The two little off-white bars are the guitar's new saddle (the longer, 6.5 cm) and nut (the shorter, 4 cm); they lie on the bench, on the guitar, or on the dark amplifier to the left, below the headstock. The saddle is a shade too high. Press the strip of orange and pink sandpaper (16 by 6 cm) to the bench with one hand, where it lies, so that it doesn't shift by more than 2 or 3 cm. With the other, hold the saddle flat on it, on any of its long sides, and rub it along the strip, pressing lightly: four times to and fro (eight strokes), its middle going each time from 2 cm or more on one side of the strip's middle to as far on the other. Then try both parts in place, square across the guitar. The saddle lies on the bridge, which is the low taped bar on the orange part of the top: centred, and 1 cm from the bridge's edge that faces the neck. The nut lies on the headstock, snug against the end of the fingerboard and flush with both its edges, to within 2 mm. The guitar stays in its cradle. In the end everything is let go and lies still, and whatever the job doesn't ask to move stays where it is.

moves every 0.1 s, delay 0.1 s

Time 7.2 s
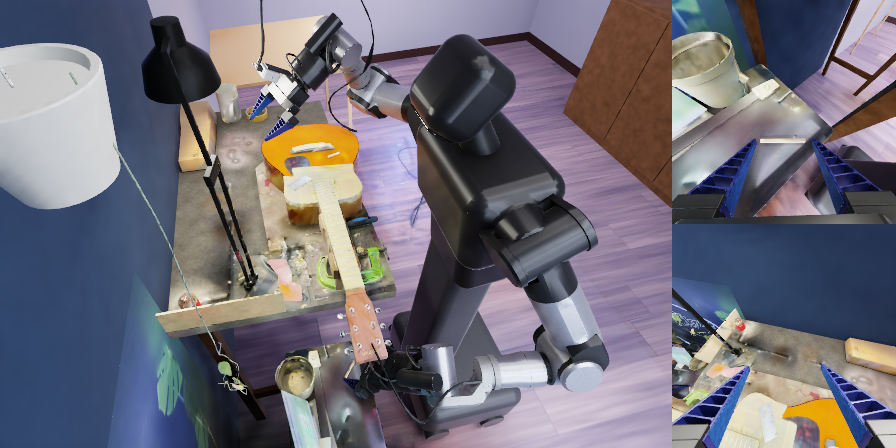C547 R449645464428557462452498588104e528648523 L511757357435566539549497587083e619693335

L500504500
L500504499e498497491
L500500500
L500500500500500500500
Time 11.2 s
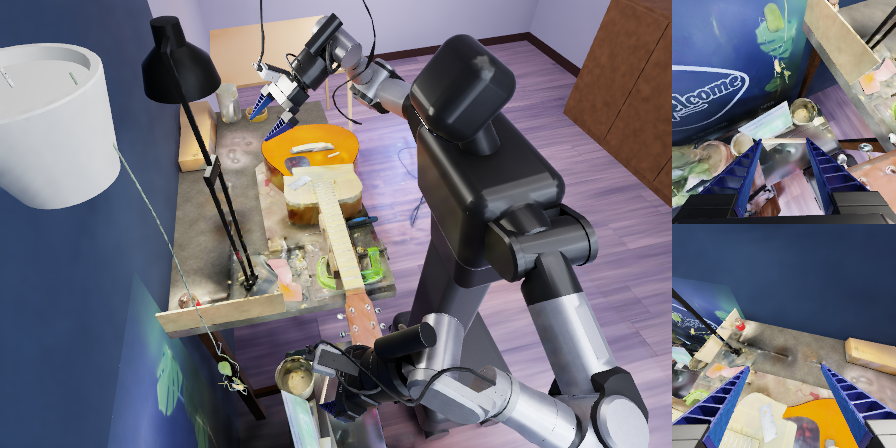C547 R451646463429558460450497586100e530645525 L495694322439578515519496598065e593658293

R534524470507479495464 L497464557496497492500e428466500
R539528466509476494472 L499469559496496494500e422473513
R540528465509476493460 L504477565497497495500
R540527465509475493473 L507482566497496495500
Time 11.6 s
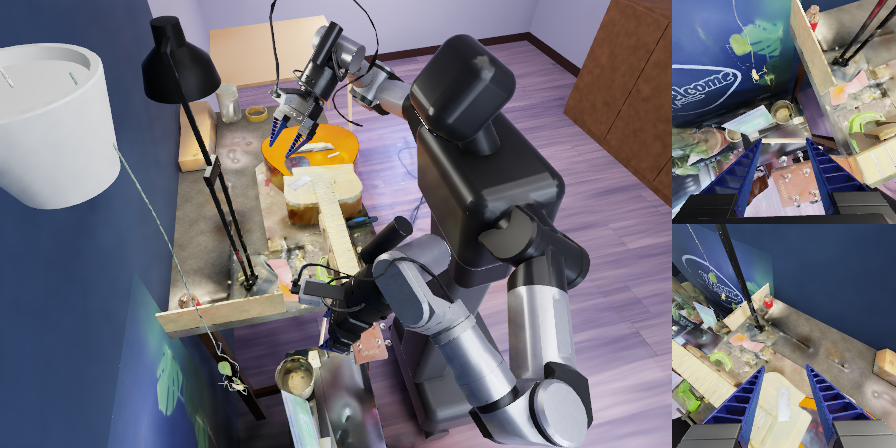C547 R465656450449568448425494566054e529645524 L494681345448585507510498599065e564644295

R540527466510475494477e489488495 L513488567498496496500e431476544
R539527467510475494489e485486492 L516492565498495497500e443467547
R539526467509475494495 L519500562498495497500
R539526467509475494500 L520505562499495498500
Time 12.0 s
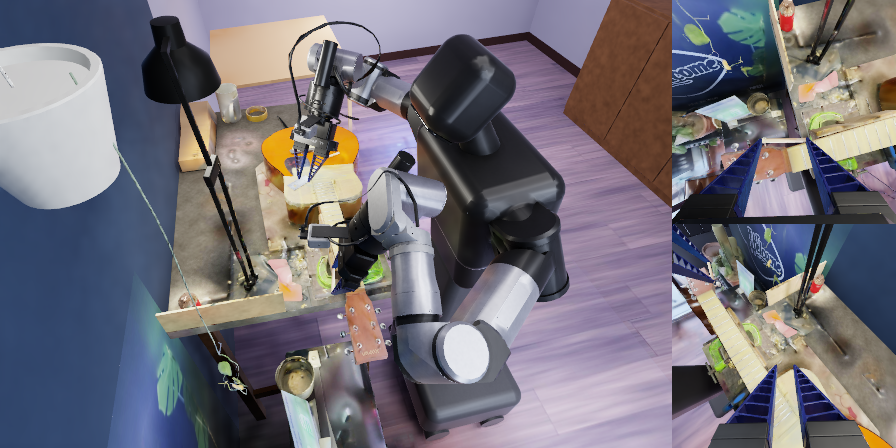C547 R482667436476579444406495533025e523642520 L500677373454589501500499600065e537635312

R532521474508479495500 L517512549499497498500e472479547
R524515480506484496500 L512516537e483486537
R512507489503492498500e492493493 L506516523499499500500
R503502497e500489502 L503513515
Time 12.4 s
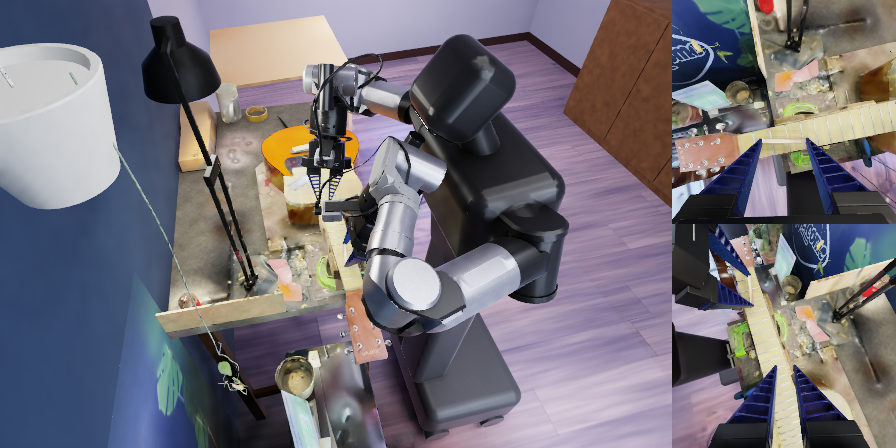C547 R494675426497585448400500507025e515642513 L506682392456590499496499600065e526628330

L501507506e499491506
L501502502e501489500
hold
hold
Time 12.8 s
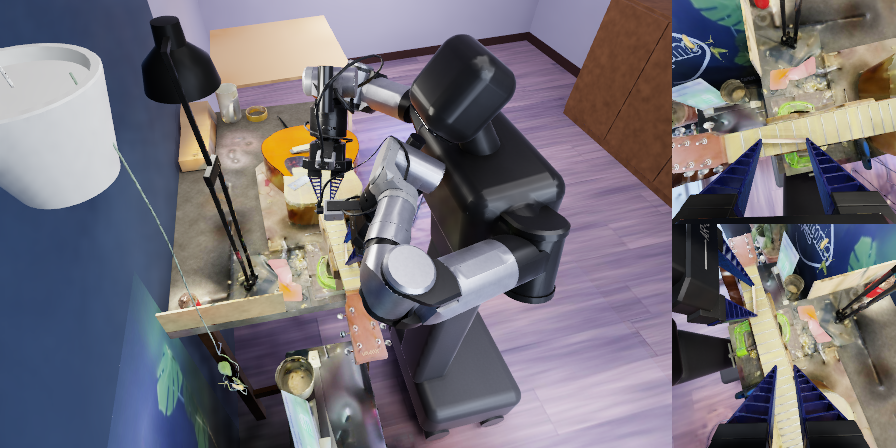C547 R495675426497586449400500506025e515640513 L507685394456590498495500600065e525626333

hold
L500502500
L499504499
L499504498e504486496
L500504498e505480496
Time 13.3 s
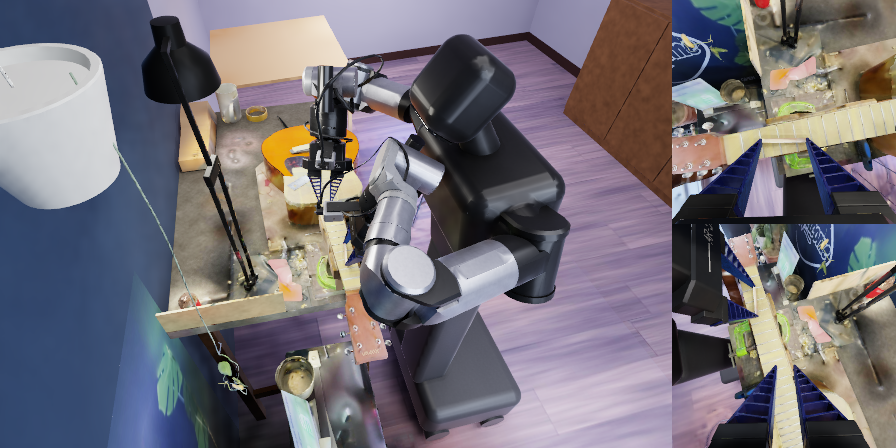C547 R495675425497586449400500506025e515640513 L506686394456590498495500600065e525626333

L500503498
L501503499
L500502500e503486500
L500500500
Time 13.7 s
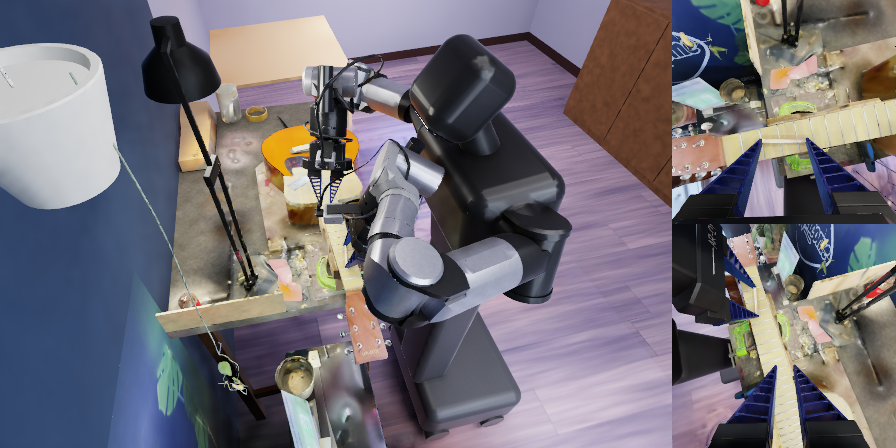C547 R495675425497586449400500506025e515640513 L506687394456590498495500600065e526621332

L500500500
hold
hold
hold
L500500500500500500514
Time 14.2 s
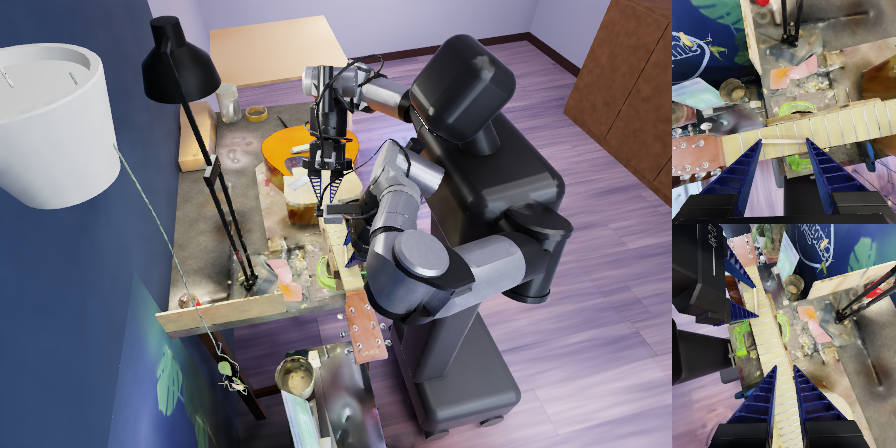C547 R495675425497586449400500506025e515640513 L506687394456590498495500600065e527618331

L500500500500500500513
L500500500500500500508
hold
hold
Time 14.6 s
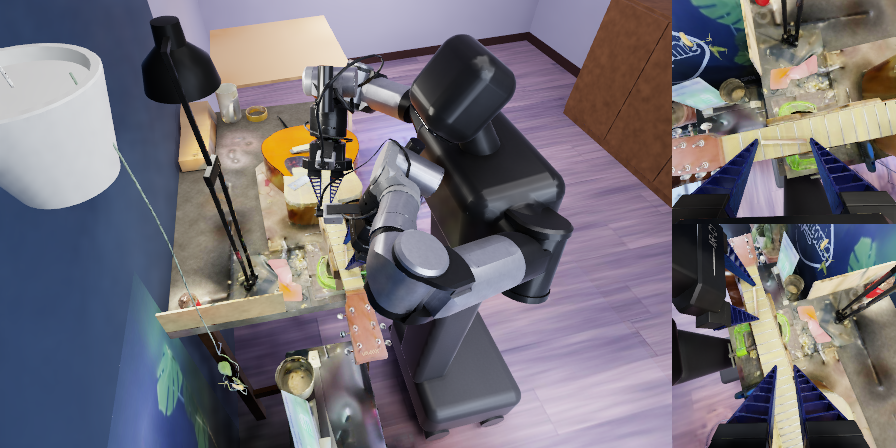C547 R495675425497586449400500506025e515640513 L506687394456590498495500600077e527618331

hold
L496492499502501500500
L491485498503502500500
L473488488509505498469
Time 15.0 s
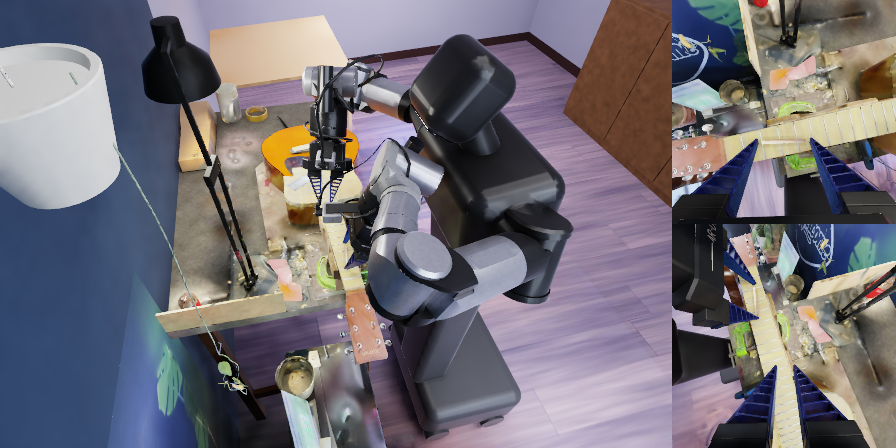C547 R495675425497586449400500506025e514640513 L505685394456590500497499600077e529619328

L458495480515509496469e531517444
R507503482500499500500e490498489 L457520476518509496460
R513506464500497500500e478501475 L465541480519510496463
R520508450500494500500 L472555485519511494463
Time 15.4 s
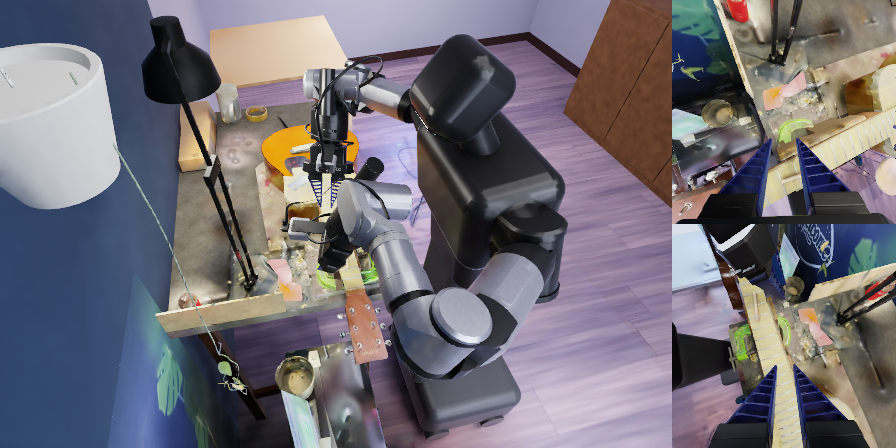C547 R496676421498586449400500506025e512640509 L490688388462588527514477596029e539627311

R523508444500494500500 L472556492520511494479
R522506449501494501500 L475550497518509494500
R518504457501494501500 L477542501516508494500e496548513
R511506473501496500500 L483528502511505497500e495536514
